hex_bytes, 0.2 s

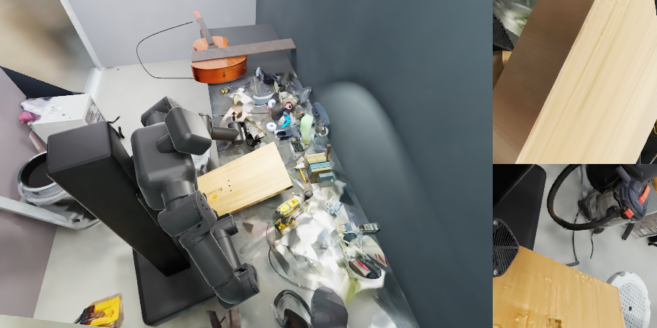R -244 1211 564, -49 71 51, 80 12 59, 0. L 138 1182 808, 44 34 -83, -88 1 -47, 62. Camera 1203, 0 81 58, 100 0 0

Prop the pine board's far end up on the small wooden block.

800800800800800800FFF800800800800800800CCF
